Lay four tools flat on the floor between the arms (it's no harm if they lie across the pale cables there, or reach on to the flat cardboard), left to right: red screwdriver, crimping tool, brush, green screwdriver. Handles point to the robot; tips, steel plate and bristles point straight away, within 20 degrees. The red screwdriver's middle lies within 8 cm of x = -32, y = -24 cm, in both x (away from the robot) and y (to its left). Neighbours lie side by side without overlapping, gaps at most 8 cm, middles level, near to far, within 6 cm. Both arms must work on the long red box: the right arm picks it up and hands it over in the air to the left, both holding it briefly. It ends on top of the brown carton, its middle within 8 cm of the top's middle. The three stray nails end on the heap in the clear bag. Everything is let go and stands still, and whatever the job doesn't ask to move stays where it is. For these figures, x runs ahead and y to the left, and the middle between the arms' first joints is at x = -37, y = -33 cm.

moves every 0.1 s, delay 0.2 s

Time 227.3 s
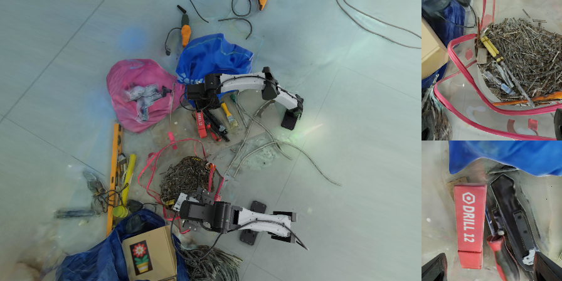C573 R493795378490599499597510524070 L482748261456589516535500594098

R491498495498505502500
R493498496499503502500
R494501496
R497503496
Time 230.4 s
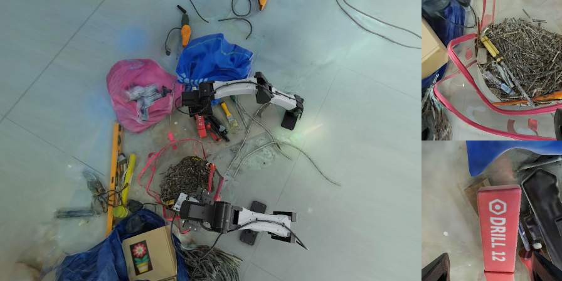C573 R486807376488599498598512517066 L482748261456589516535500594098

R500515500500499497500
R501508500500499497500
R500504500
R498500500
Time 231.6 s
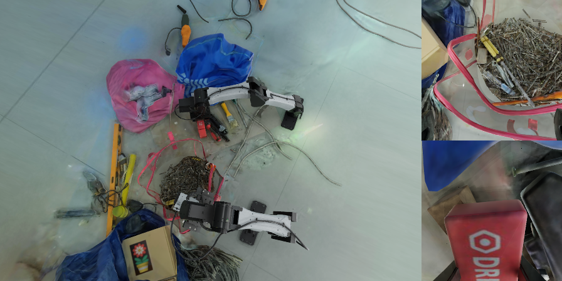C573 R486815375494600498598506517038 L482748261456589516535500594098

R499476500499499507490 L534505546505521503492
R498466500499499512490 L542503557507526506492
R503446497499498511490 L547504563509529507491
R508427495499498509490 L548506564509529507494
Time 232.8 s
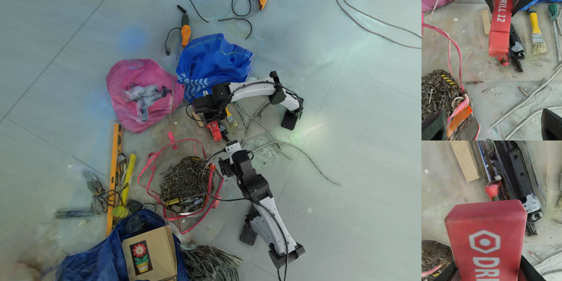C573 R506779359487599495595514528038 L521758318470570564593507536077

R520480493 L502513518495503508500
R512486500 L499505507497502506500
R507490504 L498499501499501504500
R507491505 L499498501500501503500
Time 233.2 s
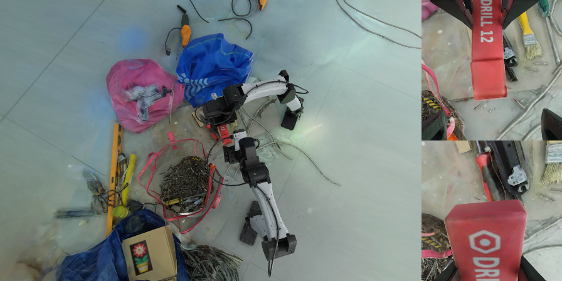C573 R512774353486599494594515529038 L523764327469572562594515530077

R506491505 L499498501
R506490505 L500498501
R506489505 L500498501
R505489504 L500498501
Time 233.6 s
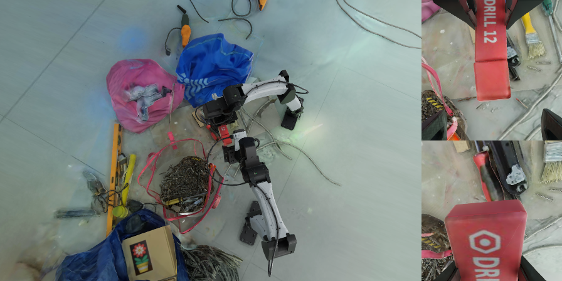C573 R512774354487599494595515529038 L523764326468572562594516530077

R505489504 L500498502
R505489504 L500498502
R505489504 L500498501
R505489504
R505490504 L501498501
R504491504 L501498501
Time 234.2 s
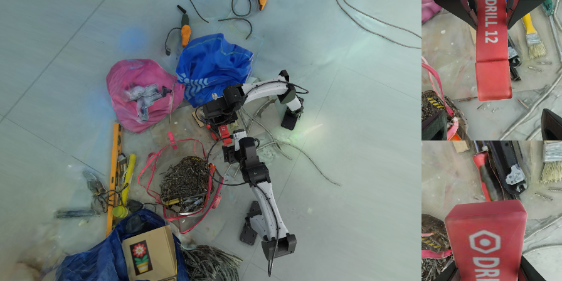C573 R513774354486599494595515529038 L523764326468572562594516530077

R504492504 L501499501
R504493504 L501499501
R504493504 L501499501
R504493504 L501499501
R504493504 L501498501
R504493504
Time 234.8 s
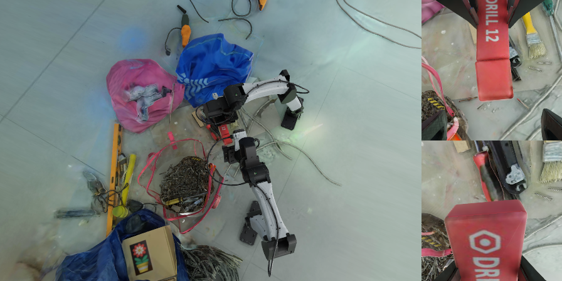C573 R513773354486599494595515529038 L523764327468572562594517530077

R504493504
R504493504
R504493504
R504493504
R504493504
R504493504 L497506507
R504492504 L494513514502500500500
R504493504 L493521518
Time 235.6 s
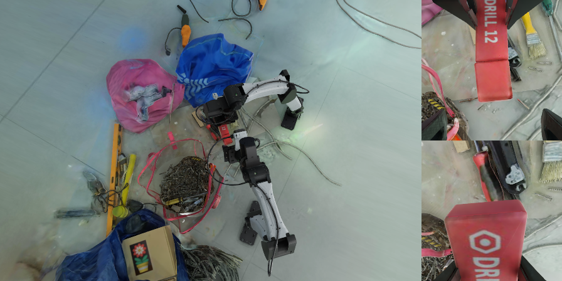C573 R513773354486599494595515529038 L523763327467570563594517529077

R504492504 L492528518499500499500
R504493504 L493525516
R504493504 L494522513499500498500
R504493504 L496515507
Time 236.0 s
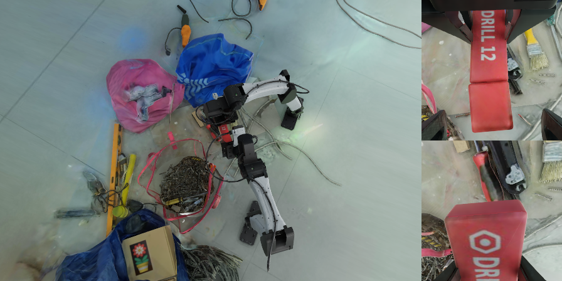C573 R513773354486599494595515529038 L521769335467568565594518529077

R504493504 L497510503
R504492504 L497506500
R504492504 L497505500
R503492504 L497505500499499498460
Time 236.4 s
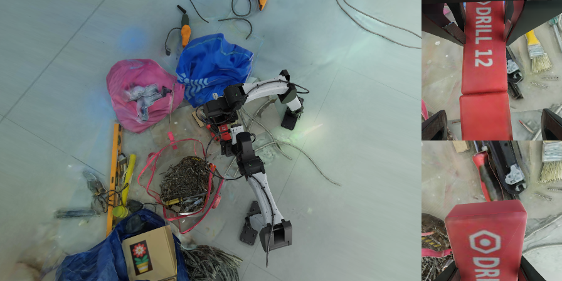C573 R513773354486599494595515529038 L520771336467568565594518529077

R503492504 L497505500499499498460
R503492503 L497505500499499498460
R501492503500500503490 L499505500499500498460
R501492503500500503490 L499505500499500498462
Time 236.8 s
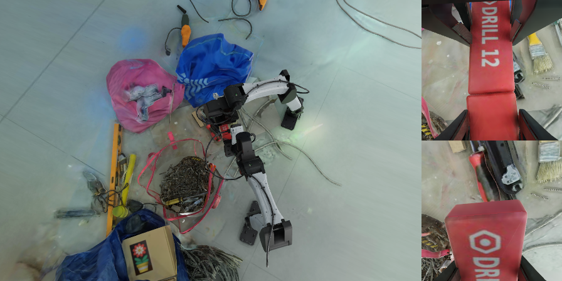C573 R514773354488599494595513529038 L520771336466568565594518530040

R501492503500500503490 L499505500499500498462
R501492503500500503490 L499505500499500498462
R501492503500500503490 L499505500
R501492503500500503490 L499504500
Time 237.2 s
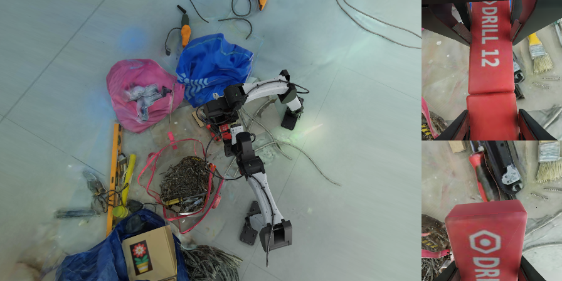C573 R514774354488599495595513529038 L520772336466568565594518530039

R501492502499499503490 L498504500
R500492501499499503490 L499504499
R500492500499498503490 L499504499
R500492500499498502490 L499504499
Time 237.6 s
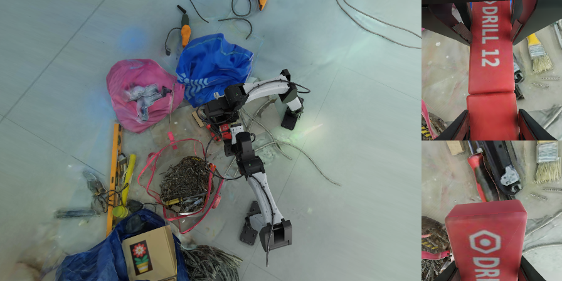C573 R514774355487599495595513527038 L520772337467568565594519529039

R500492500499498502490 L498504499
R500492499499498503490 L498504499
R500492499499498503490 L499504499
R500492499499498502490 L499503499
R500492500499498502490 L499503499
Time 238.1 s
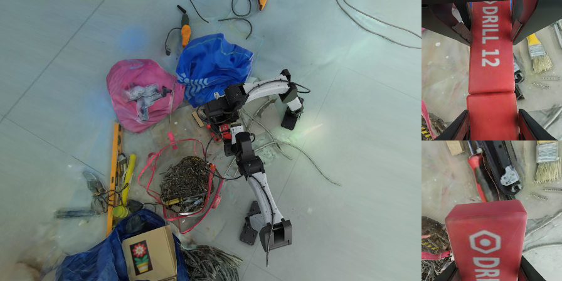C573 R514774355487599495595514527038 L520772337467568565594519528039

R500492500499498503490 L499503499
R500492500499498503490 L499503499
R501492500499498502490 L499503499
R500492500499498502490 L499503499
R500491499499497502490 L499503499
R500491499499497502490 L499503499
R500491499499497503490 L499503499
R500491499499497503490 L499503499
R500491499499497502490 L500502499
R500491500499497502490 L500502499
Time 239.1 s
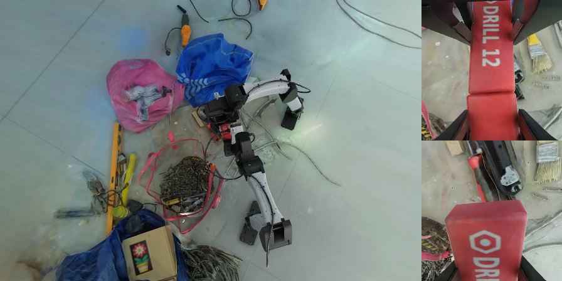C573 R514774355487599495596514526038 L520772337467568565594518528039

R500491500499497503490 L500502499
R500491499499497503490 L500502499
R500492499499497502490 L500502499
R500491499499497502490 L500502499
R500491499499497502533
R500491499499497503533
R500491499499497503527
R499495499 L501489503504502503490
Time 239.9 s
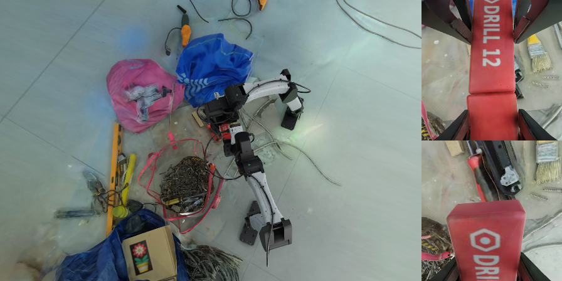C573 R514773355486599495595514527069 L519775336468572562594515530039

L501487503504502504490
R498503499 L501488503504502504490
R498503499 L501488502503502504490
R498503499 L505486484503502504490
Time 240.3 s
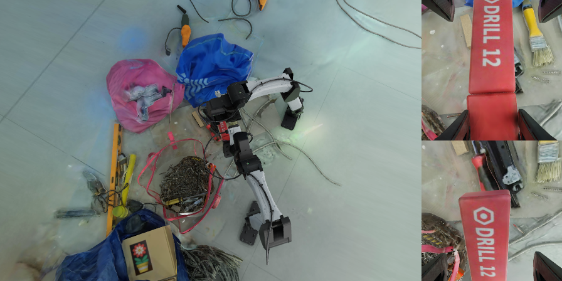C573 R515771355484599494595517528070 L519776336469572562594515531039

R498503499 L510484465503502504490
R498503499 L506480443503498502490
R498503499 L500476434504493501490
R498503499 L484478432503483499490
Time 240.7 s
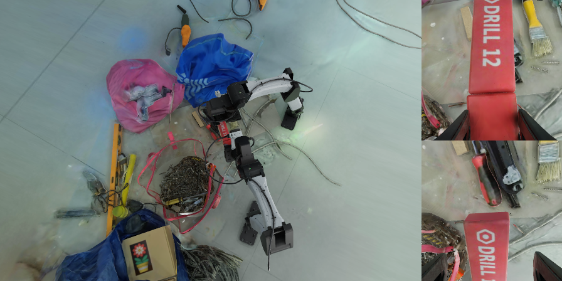C573 R515771355484599494595517528070 L522775325469573561594514531039

R498503499 L473481435502476497490
R498503499 L465483436503472496490
R498503499 L463482437504470497490
R492516502503494497494 L464477438506471500490
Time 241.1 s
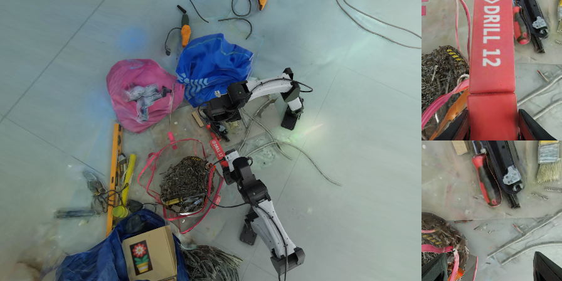C573 R515771355484599494594517528070 L514772300459577549583510555039

R485530505505489495494 L464474439507472501490
R476548510509483492486 L462474440507473503490
R471560516511479490489 L462475441506476504490
R473562518511479489489 L461480443504479503490
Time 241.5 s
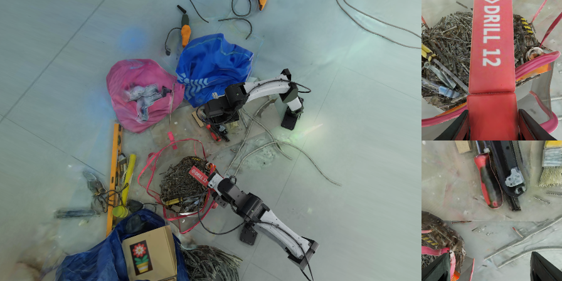C573 R511780355490599497591511540057 L499769272444578529547501588039

R477559517511479489494 L459484445502481503490
R485549513508484492500 L455490448500482501490
R491541510505488495500 L451491448499482502490
R497525508504493497500 L447491447497481503490
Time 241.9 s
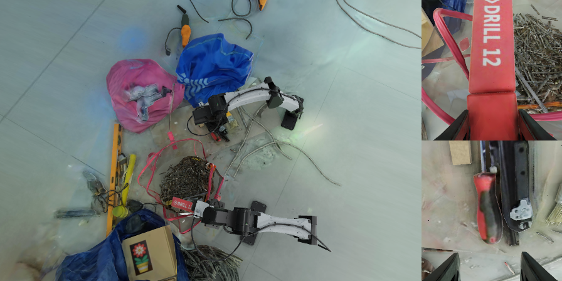C573 R503797358499600503582499557049 L486770251442581513516496599039

R503518509504497495500 L447494445496480503490
R503514509503499496500 L446493443495477504490
R503514508503500496500 L446493439494474504490
R504513508503501496500 L447497442494476505490
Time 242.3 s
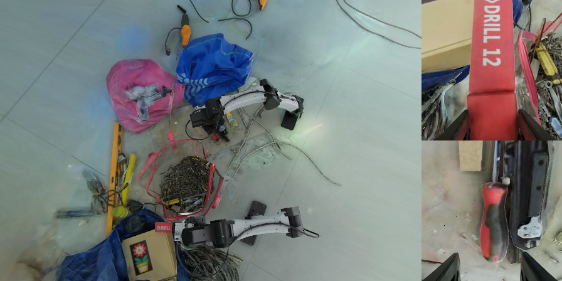C573 R503799358499600504579499561049 L471774236444583501495495600039

R504513508503502496500 L447500445494478505490
R504513508503502496500 L455502460494486505490
R503513508503502496500 L460503472494493505490
R503512508503502496500 L475495484494498505490
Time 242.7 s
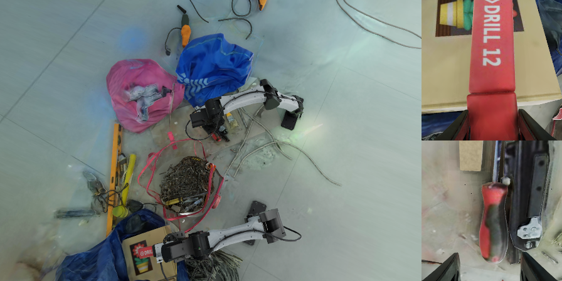C573 R503800358499600504579499562049 L454780220446583486471497596039

R503513508503502496500 L484486490495499505490
R503512508503502496500 L490480493494500505490
R503512508503502496500 L490478493494500506490
R503512508503502496500 L491480493494500505490
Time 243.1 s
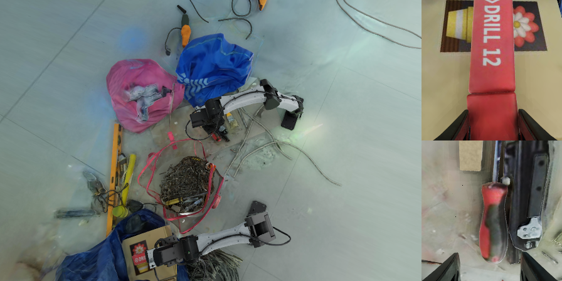C573 R503800358499600504579499562049 L450784217447583485469497595039

R503512508503502496500 L491481494495501505490
R503513508503502496500 L491481494495501505490
R502511507503501497500 L491481494495501505490
R502507505502501498500 L491481495495501505490
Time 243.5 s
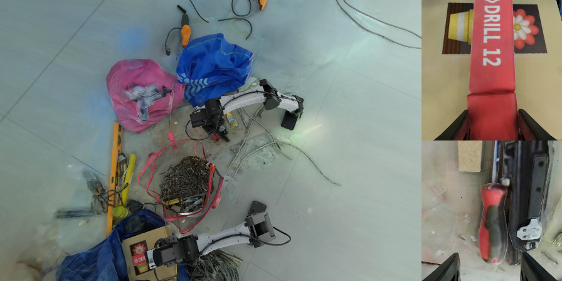C573 R503801359500600505579497561049 L450784217447583484468497595039

R503505504 L491481495495501505490
R503505503 L493484496495501504490
R504505503 L494487496495501503490
R503505503 L494487496495501503490
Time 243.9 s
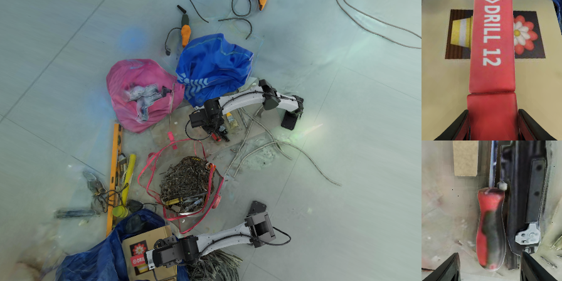C573 R503802359501600505579496561049 L449782217445582484468497595039

R503505503 L494487496495501503490
R503504503 L494488497496501503490
R503504503 L494488497496501503490
R502503503 L494488497496501503490
R502503502 L494488497496501503490
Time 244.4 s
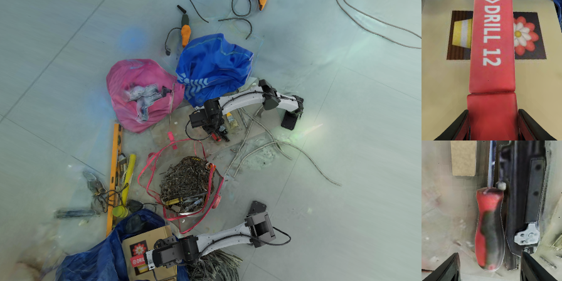C573 R503802359501600506579496561049 L449782216445582483468498595039

R502503502 L494488497496501503490
R502503503 L494488497496501503490
R502503503 L496491498496501502490
R502503503 L497494499497502501490
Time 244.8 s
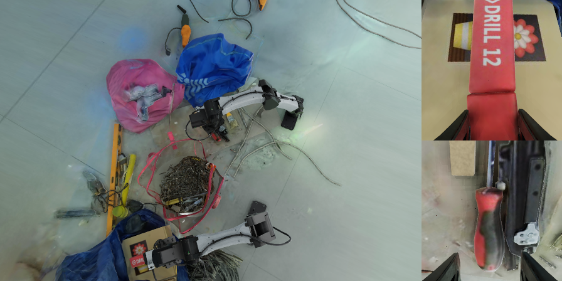C573 R503802359501600506579496561049 L449780216444581482468499595039

R502503502 L498497500
R502503502 L498497501
R502503502 L499498501
R502503503 L499498502
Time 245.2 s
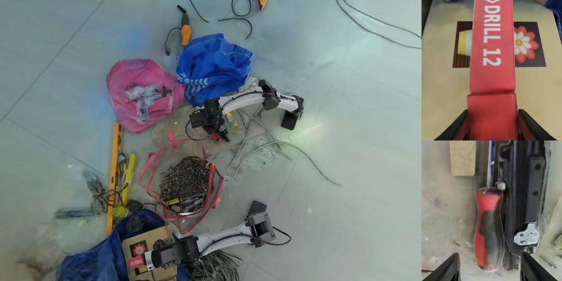C573 R503802359501600506579496561049 L448780215444580481468500595039

R502506503 L499498501
R503509503 L499498501
R503509503 L499498501
R504508503 L499498502
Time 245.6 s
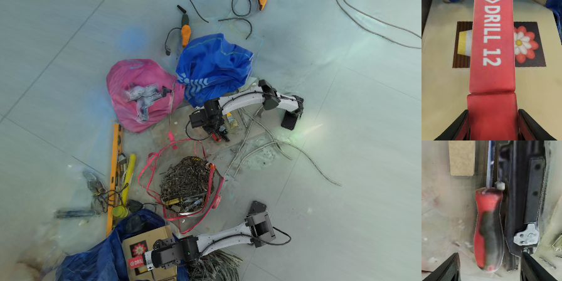C573 R503803359502600506579495561049 L448780215444580481468500595039

R503507502501501499500 L499499501
R503505502 L499499501
R502504502 L499499502
R503507502 L499499502
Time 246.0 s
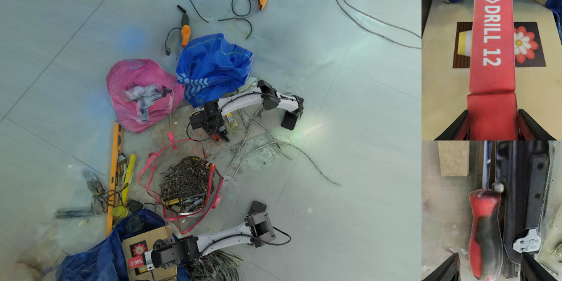C573 R504806360503600506579494561049 L448779215444580481469500595039

R503506502 L499499501
R503505502500502500500 L499499501
R502504502 L499499501
R503503502 L499499502
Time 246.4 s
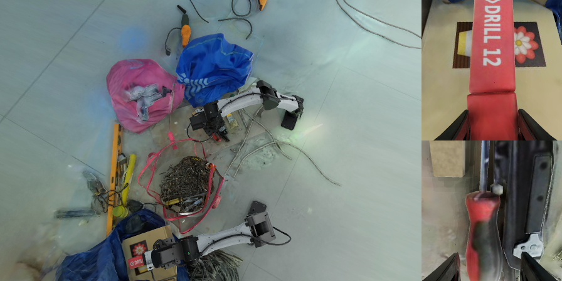C573 R504810360504600506579493561049 L448779215444580481469500595039

R503502502
R502502502
R502500501
R501500501
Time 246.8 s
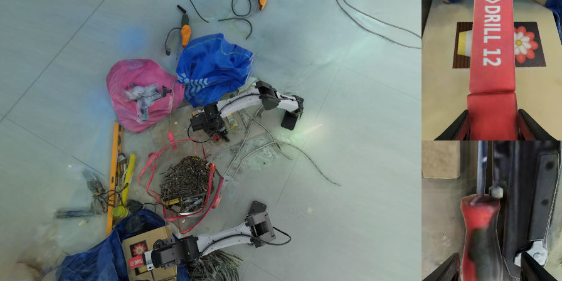C573 R505813360505600507579492561049 L448779215444580481469500595039

R501500501
R501499501
R501499501
R501500501
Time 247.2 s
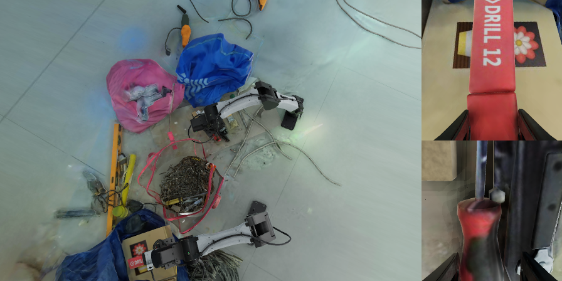C573 R505815360505600507579492561049 L448779215444580481469500595039

R501500501
R501501501
R501502501
R500500500500500500500
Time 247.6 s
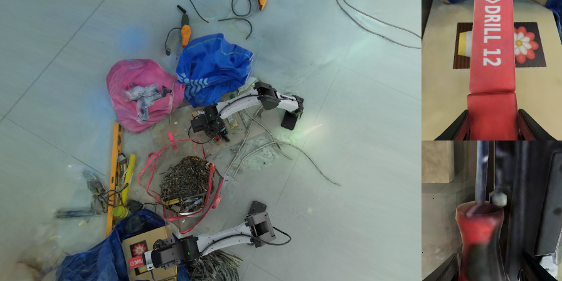C573 R505816360504600507579493561049 L448779215443580481469501595039

hold
hold
hold
R499500500500500501460
R499500500500500501460
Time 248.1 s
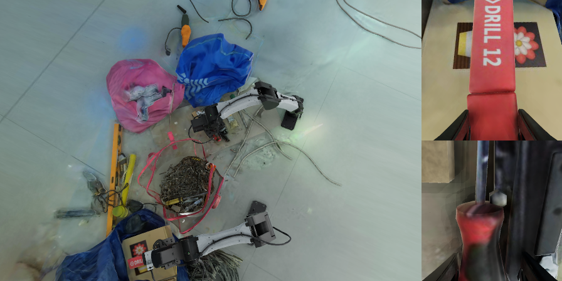C573 R505816360504600507579493561049 L448779215443580481469501595039

R501501500500500500466
R501501500500500500467
R501501500500500499467
R501485500
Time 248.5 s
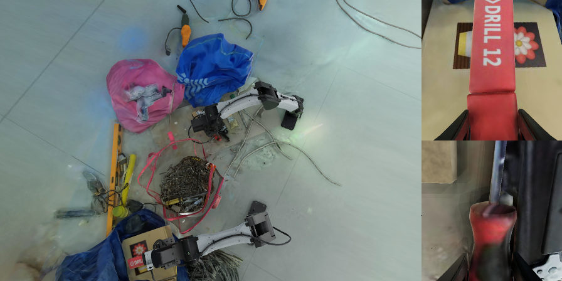C573 R505816360504600506579493561035 L448779215443580481469501595039

R500468500
R496451499
R493443498499500504490
R493461498499500505490
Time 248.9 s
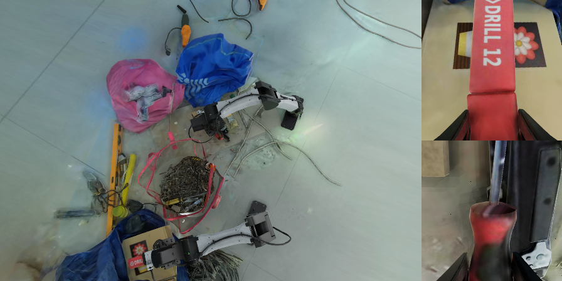C573 R506809360507599507579490561035 L448779215443580481469501595039

R493481498499500504490
R498495499
R498496500
R499496500
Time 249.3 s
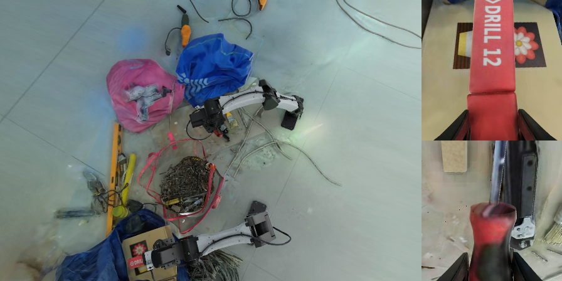C573 R505800360504600507579493561035 L448779215443580481469501595039

R499496500
R499496500
R499496500
R499496500
R499496500
R499496500
R499497500
R499498500
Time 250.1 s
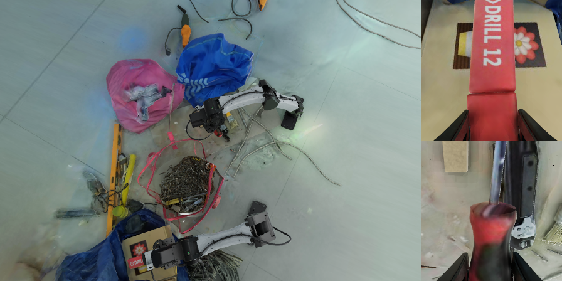C573 R505799360504600506579493561035 L448779215443580481469501595039

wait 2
R512496487500498500490 L501508500501500498490
R525494475499495500490 L501515500502500496490
R542490459499491500490 L501523500502500494490
R551481445498489502490 L501530501503500491490
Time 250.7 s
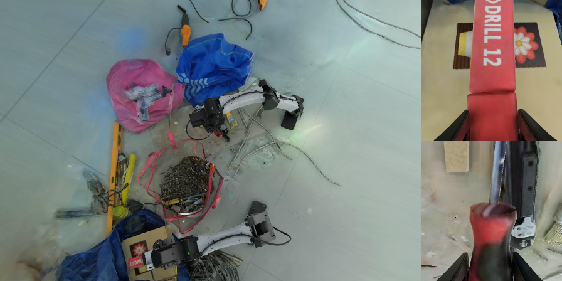C573 R507801359506600507578491562035 L448779215443580481469501595039

R555476440497489504490 L501533501503500491490
R556478442497490504490 L502531502503500491490
R557486445497491502490 L503523502503500493490
R558491445497491501490 L504516502502500495490
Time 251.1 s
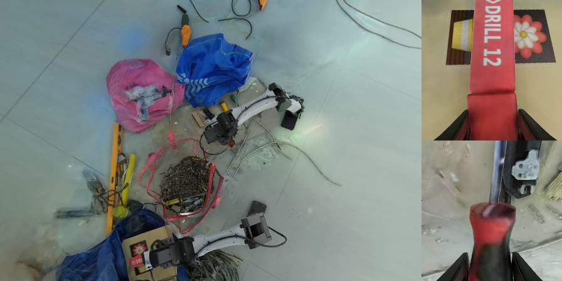C573 R523796340503600508567492574035 L447786215449584483469501595039

R558497445497492501490 L504515502502500495490
R559499445496492501490 L504514502502500495490
R559504446496493501490 L504514502502500496490
R559507447497493500490 L504514502502500496490
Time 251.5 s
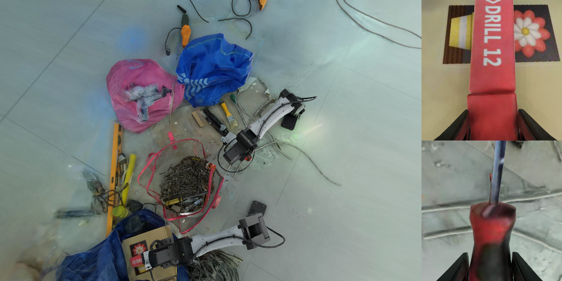C573 R543796319500600507554494584035 L447787215449584483469501595039

R559510448497493500490 L505514502502500495490
R559514448498493499490 L505515502502500495490
R554523452499494499490 L504514502502500496490
R549530454499494498490 L504514503502500496490
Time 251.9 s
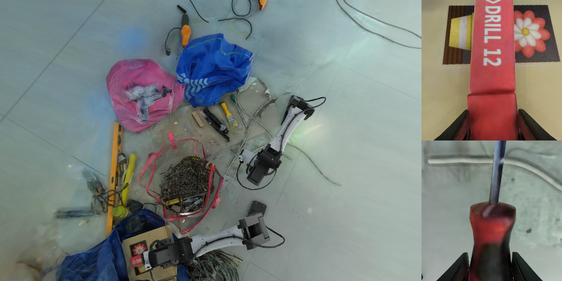C573 R559797303497600505544497590035 L447787215449584483469501595039

R533534467499497499490 L504514503502500495490
R520536480498499499490 L505514502502500495490
R511535493 L505514502502500496490
R508537504502501497490 L505514502502500496490
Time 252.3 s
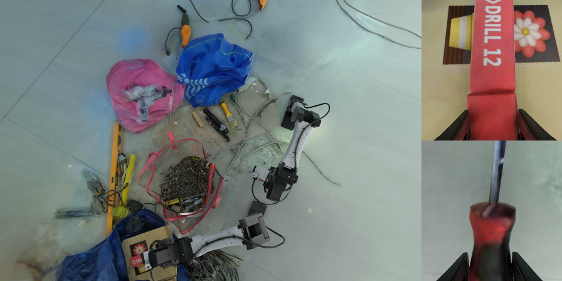C573 R571807290496600502536500593035 L447787215449584483469501595039

R508529507504500497490 L505514502502500495490
R508519507503500497490 L505515503502500495490
R508511505502500497490 L505514503502500496490
R507508504 L505514502502500496490
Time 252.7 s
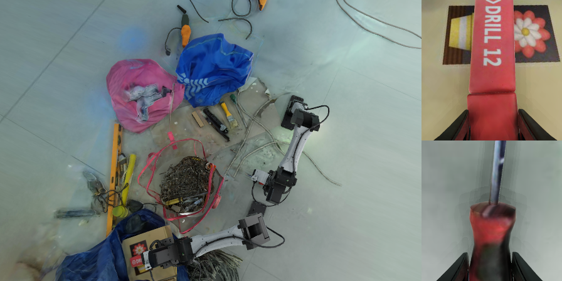C573 R571815290496600503537499593035 L447787215449584483469501595039

R507508504 L505515502502500495490
R507508504 L505515503502500495490
R507508504 L505514503502500495490
R507508504 L505514502502500495490
R507508504 L505514502502500496490
R507508504 L505514502502500496490
R506506503 L505514502502500495490
R505504502 L505515502502500495490
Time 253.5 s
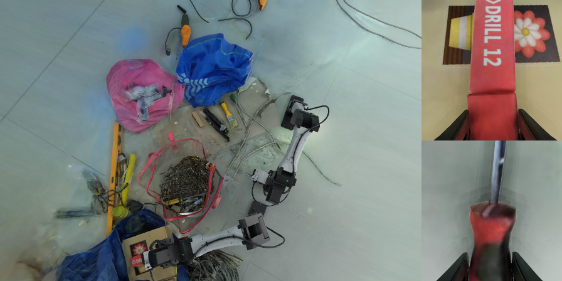C573 R572816291497600503537498593035 L447787215449584483469501595039

R503502500 L504514503502500496490
L505514502502500495490
L505514502502500495490
L505514502502500496490
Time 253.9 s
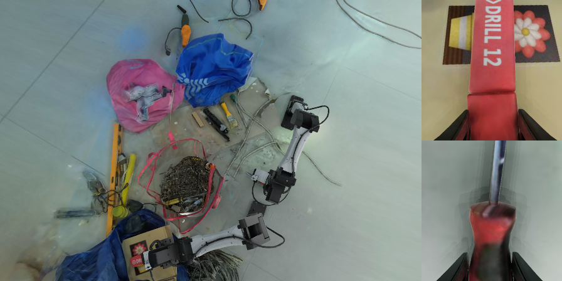C573 R573816291498600504537497593035 L447787215449584483469501595039

L504514503502500496490
L505515503502500495490
L505515503502500495490
L505514502502500495490
L505514502502500496490
L505514502502500496490
L505515502502500495490
L505515502502500495490
L505514503502500495490
R500500500500500501522 L505520503502500496490
R500500500500500501522 L505525502502500496490
R500500501500500500518 L506526502502500495490
L509527504503500493490
R500487500498500501500 L510525504503500493524
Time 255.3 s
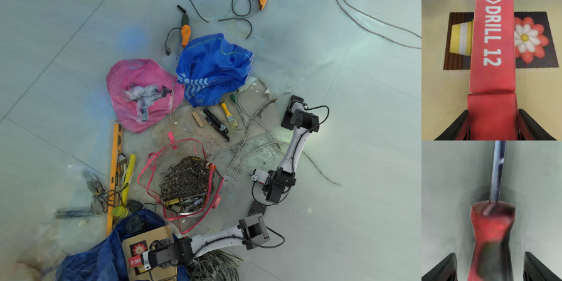C573 R572817291498600503537498593055 L446787215447583482469501595039

R500473499495500503500 L510525504503500493524
R499462499492500504500 L510525504503500493521
R499453498490500504500 L510525504503500493500
R498443501492500504500 L518511507503500493500
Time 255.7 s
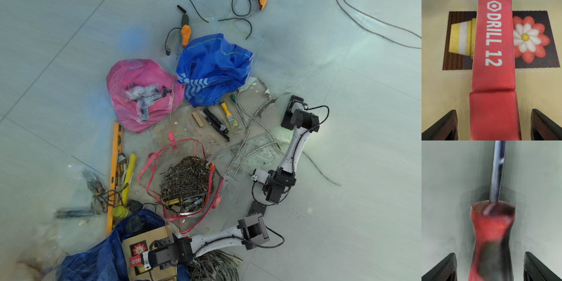C573 R572813290497600500538501593055 L446787215448583482469501595061

R497441505495500502500 L524493509502500494500
R480451519495503502500 L529472513501502496500
R464460533494505502500 L533459516499504497500
R452473551496507501505 L535456529494518495500
